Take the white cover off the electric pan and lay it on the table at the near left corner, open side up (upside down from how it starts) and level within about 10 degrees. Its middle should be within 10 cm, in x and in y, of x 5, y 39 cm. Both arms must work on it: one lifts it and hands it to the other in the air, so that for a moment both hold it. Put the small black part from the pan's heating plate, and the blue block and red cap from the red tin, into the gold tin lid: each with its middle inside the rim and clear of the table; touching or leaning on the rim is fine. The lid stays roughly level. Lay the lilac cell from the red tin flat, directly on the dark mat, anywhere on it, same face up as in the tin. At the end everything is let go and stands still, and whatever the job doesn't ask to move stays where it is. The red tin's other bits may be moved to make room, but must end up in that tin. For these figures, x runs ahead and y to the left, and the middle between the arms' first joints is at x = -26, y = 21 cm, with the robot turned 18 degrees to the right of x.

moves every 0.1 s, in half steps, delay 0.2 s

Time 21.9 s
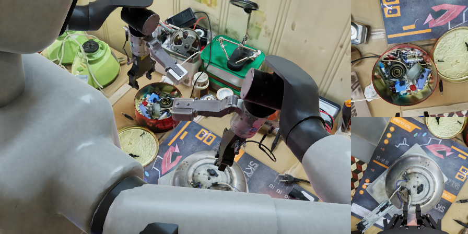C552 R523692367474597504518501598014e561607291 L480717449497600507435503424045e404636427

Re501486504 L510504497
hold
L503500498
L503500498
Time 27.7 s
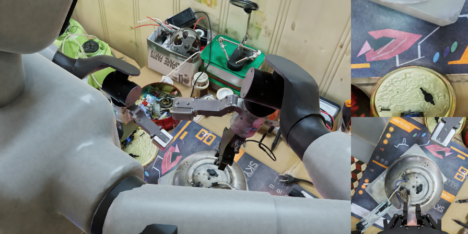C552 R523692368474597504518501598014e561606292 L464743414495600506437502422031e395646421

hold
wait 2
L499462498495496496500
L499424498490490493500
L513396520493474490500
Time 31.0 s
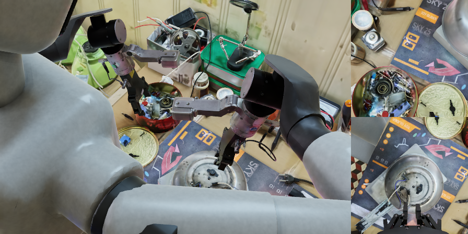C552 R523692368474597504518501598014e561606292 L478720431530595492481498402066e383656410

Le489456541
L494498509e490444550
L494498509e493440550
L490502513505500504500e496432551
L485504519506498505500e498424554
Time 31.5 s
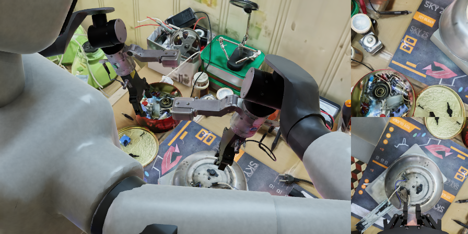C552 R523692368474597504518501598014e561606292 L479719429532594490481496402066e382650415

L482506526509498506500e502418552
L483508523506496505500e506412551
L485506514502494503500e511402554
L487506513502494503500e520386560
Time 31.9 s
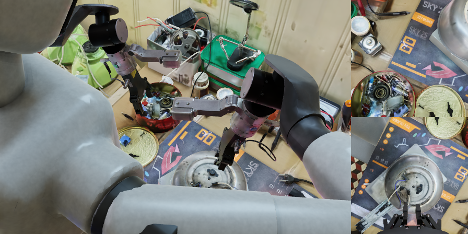C552 R523692368474597504518501598014e561606292 L479719429531595491479498402066e382641422

L486504518502494503500e528380557
L479504526504492505500e530380550
L474504532505490506500e534382542
L474504535505488506500e538386534
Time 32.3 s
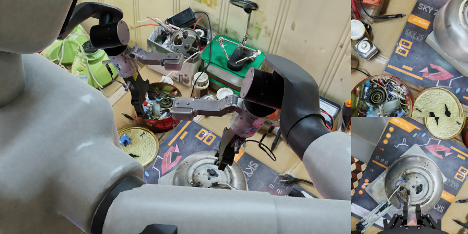C552 R523692368474597504518501598014e561606292 L481719426532594489476497403066e385630429

L473504538506486505500e543390527
L479502531504488502500e551388524
L482502526502490503500e560384520
L482500526504490502500
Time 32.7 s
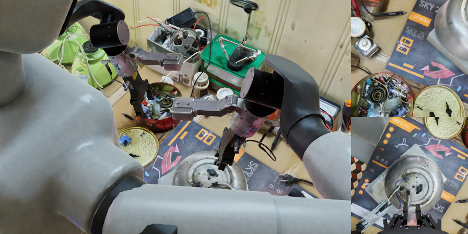C552 R523692368474597504518501598014e561606292 L480719427530595490477497403066e390619433

L480500533505488504500
L481500525501490502500e537424509
L483502521501490502500e540426510
L481498532504490502500
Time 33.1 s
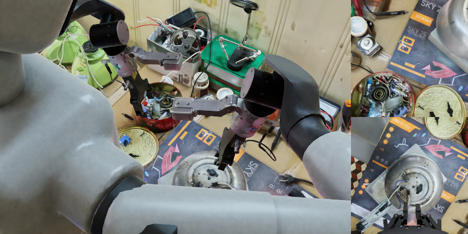C552 R523692368474597504518501598014e561606292 L480720427530595490477497403066e393614434

L479498536505488504500
L480500533504488502500
L481500532502488503500
L480500530502488503500
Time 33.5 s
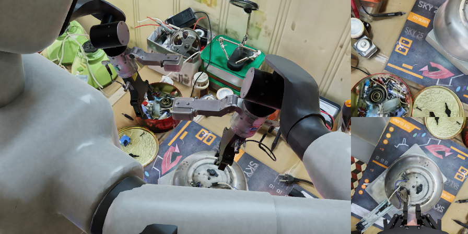C552 R523692368474597504518501598014e561606292 L480719427531595490476497403066e396609435

L480500533504488502500
L477504523501490504500
L474510509499492506500
L482508506501496504500
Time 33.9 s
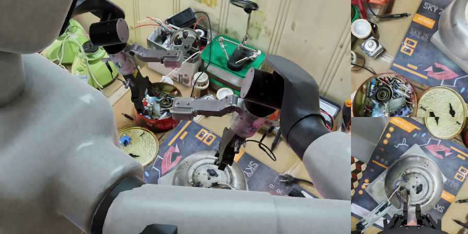C552 R523692368474597504518501598014e561606292 L480718430532595492478499402066e396607435

L490504500
L494502499
hold
hold
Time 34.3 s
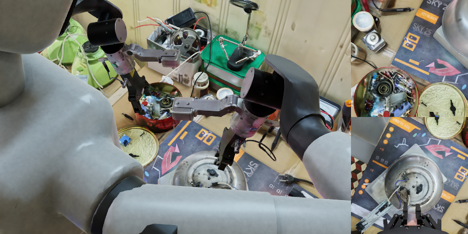C552 R523692368474597504518501598014e561606292 L478719431530595493481499402066e396606435

hold
hold
L506500508500492510500
L513500517500484520500
L527496529503478528500
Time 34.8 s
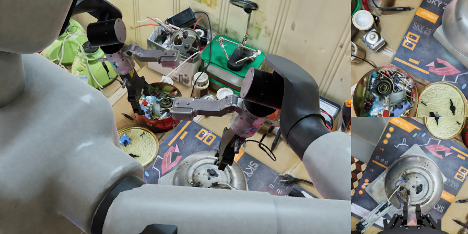C552 R523692368474597504518501598014e561606292 L477720431528596493482498402066e398606435

L529498535505474534500
L530498530506478531500
L525500523504482525500
L514502512501490512500
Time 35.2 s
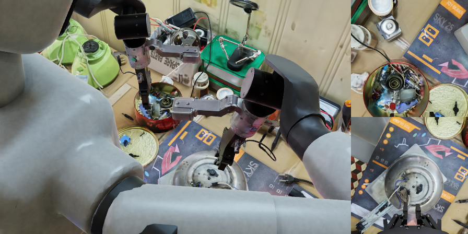C552 R523692368474597504518501598014e561606292 L481719437508600498499498400066e411607434

L505502504e518494497
Le509492498
L498498504
hold
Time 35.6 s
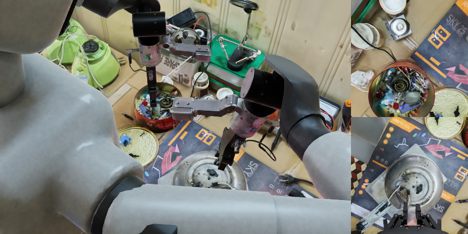C552 R523692368474597504518501598014e561606292 L483719438500600499506499400066e419608432

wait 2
L500532500
L500564500
L495572496
L495562496
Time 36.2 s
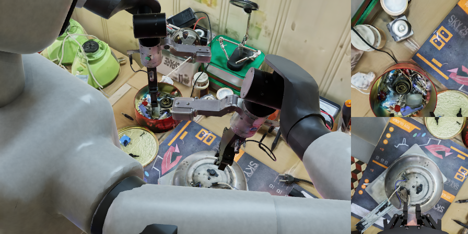C552 R523692368474597504518501598014e561606292 L484725439501600500505500400066e421610432

L497540502
L496526508
L498512524
L498506534
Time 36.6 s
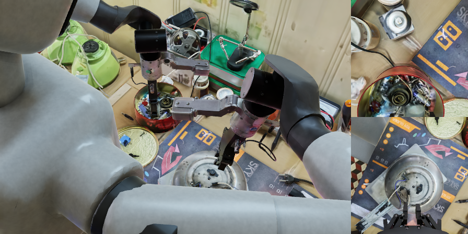C552 R523692368474597504518501598014e561606292 L483733439500600499505499400066e424615430

L491504517502474506500
L482504496501450512500
L480504480498446511500
L479504486500446510500e499512498
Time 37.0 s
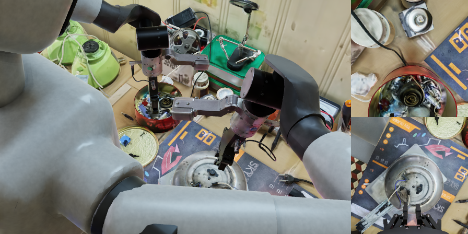C552 R523692368474597504518501598014e561606292 L482734442497600500518501402066e425617429

L484512489500470507500e505504496
L488518501502494503500
L492522496
L489524496
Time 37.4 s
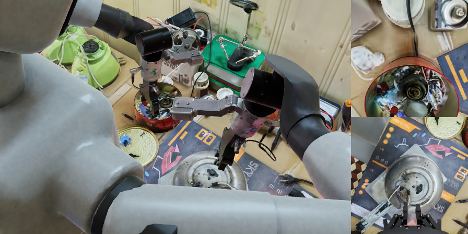C552 R523692368474597504518501598014e561606292 L479735439492600498545502411066e424620429

L490514500501500502460
L494506502501500502460
L499502498500500500460
L499502498500500500460
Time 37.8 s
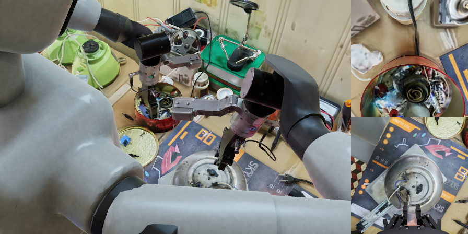C552 R523692368474597504518501598014e561606292 L478738439491600498545502411057e424622428

L499502498500500500460
L497502500
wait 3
L506478505
L516454511
L522432519502510499490
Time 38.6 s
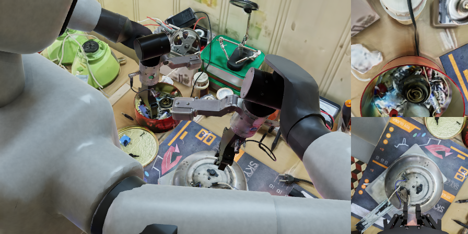C552 R523692368474597504518501598014e561606292 L478738439491600498545502411057e423621429

L522420519502520496490
L535432496500538493490
L549448478500552490490e526444498
L571474451500558490490e558456481
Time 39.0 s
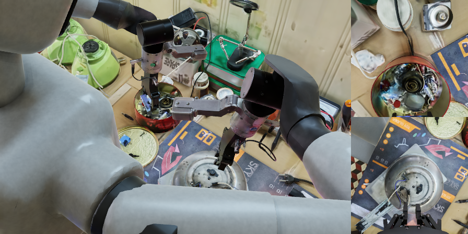C552 R523692368474597504518501598014e561606292 L481726440492600499534502406057e424615430

L584492449504562492490
L590504439501560494490
L589504442502558493490
L573528457502548493490
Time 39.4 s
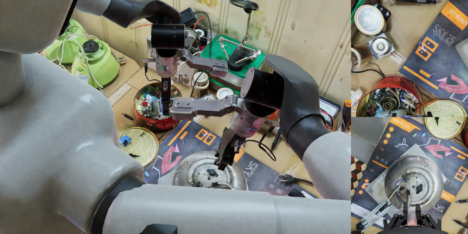C552 R523692368474597504518501598014e561606292 L495723430498600500492500400057e433608426

L554556469501534494490
L523578487502516499490e518578471
L505586494e503590475
L501566492
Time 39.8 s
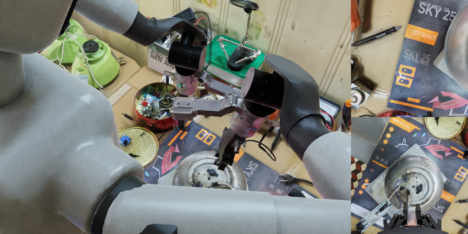C552 R523692368474597504518501598014e561606292 L508730422503600502461502408057e445613418

L502542493
L506516501
L501506502e494512499
L504498502e494508502
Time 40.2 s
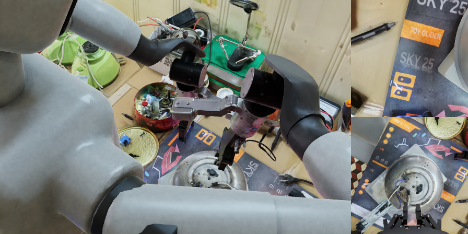C552 R523692368474597504518501598014e561606292 L508742421502600501461502408057e446625414

hold
L502498503
hold
hold
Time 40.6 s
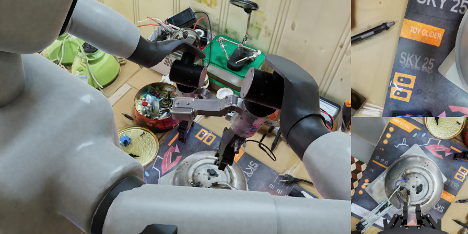C552 R523692368474597504518501598014e561606292 L509742421502600501461502408057e445626414

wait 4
L500500500500500500514
L500500500500500500511
L500500500500500500509
hold
hold
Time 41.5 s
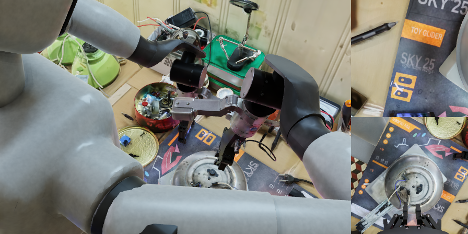C552 R523692368474597504518501598014e561606292 L509742421502600501461502408067e445626414

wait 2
L500464500
L500430500
L493400518501498502495
L479390529501498504495
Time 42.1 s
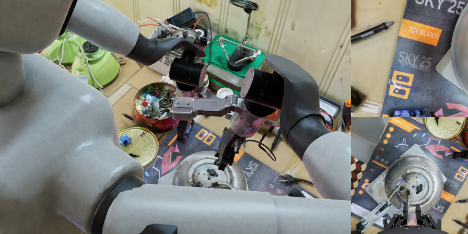C552 R523692368474597504518501598014e561606292 L508738420502600501461501408067e444623416

L447426556502498503482
L421466575502498503485
L401488585502496506476
L403488584500496507483
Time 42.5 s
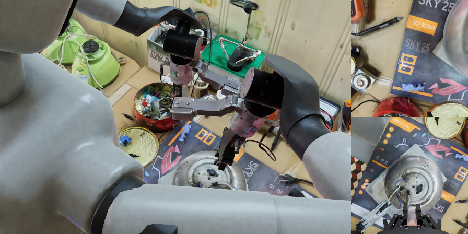C552 R523692368474597504518501598014e561606292 L498722430498600501463501407050e435609425

L416490574502498506480
L428492565501498504488
L460494533500498503493e467498513
L485496514e482506506
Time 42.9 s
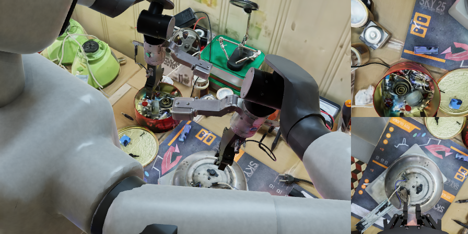C552 R523692368474597504518501598014e561606292 L482720443494600502464499407028e426605430

L502500493
L499502496
hold
hold
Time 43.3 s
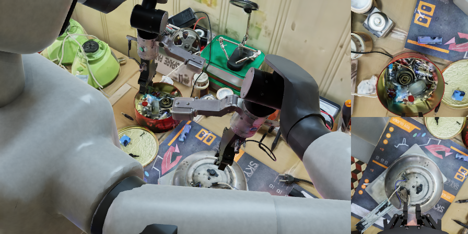C552 R523692368474597504518501598014e561606292 L479720446494600502465500406024e423606431

hold
L499530498
L500558497500498500500
L498568497
L494562499
L490554503e500548493
